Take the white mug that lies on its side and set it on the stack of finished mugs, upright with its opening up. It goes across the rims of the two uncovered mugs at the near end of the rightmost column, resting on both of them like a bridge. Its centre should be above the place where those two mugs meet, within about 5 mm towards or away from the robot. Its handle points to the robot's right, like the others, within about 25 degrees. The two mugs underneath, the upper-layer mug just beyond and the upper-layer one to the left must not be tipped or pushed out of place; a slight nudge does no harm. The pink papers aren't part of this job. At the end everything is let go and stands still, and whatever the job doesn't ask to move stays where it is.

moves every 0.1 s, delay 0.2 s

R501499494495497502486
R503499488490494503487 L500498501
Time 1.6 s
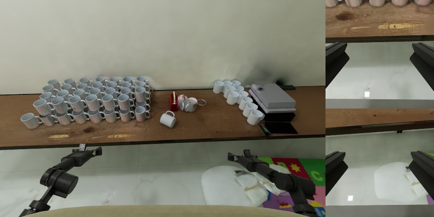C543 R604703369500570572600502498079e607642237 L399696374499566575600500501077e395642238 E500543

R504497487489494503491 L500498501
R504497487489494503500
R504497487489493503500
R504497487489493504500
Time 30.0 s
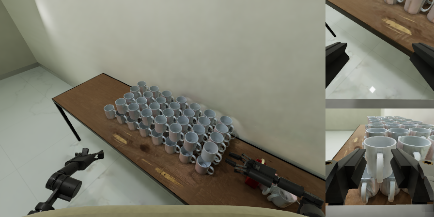C543 R586693359426519564565499576035e607638265 L399704374500566575600499501077e397643238 E500543

R504504499
R504504499
R504503499
R502502499
R501502499
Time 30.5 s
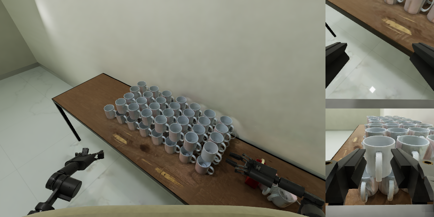C543 R587693359426520564565498576035e607638264 L399704374500566575600499501077e397643238 E500543

hold
hold
hold
hold
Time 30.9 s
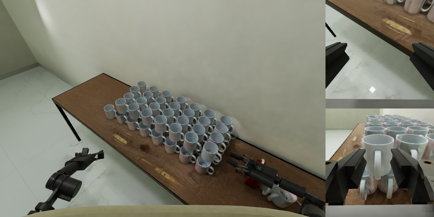C543 R588693359426521564565498576035e607638264 L399704374500566575600499501077e397643238 E500543

hold
hold
hold
hold
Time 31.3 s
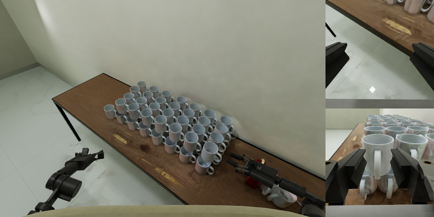C543 R588693359426521564565498576035e607638264 L399704374500566575600499501077e397643238 E500543

hold
hold
hold
hold
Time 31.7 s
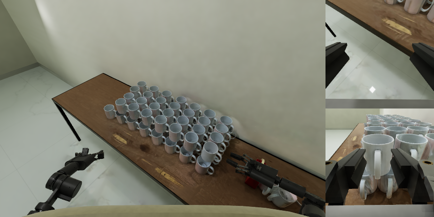C543 R588693359426521564565498576035e607638264 L399704374500566575600499501077e397643238 E500543

hold
hold
hold
hold
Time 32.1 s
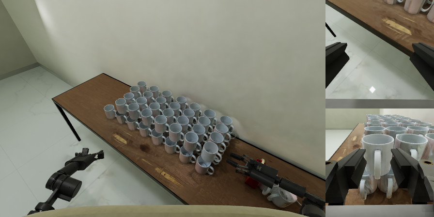C543 R588693359426521564565498576035e607638264 L399704374500566575600499501077e397643238 E500543

done
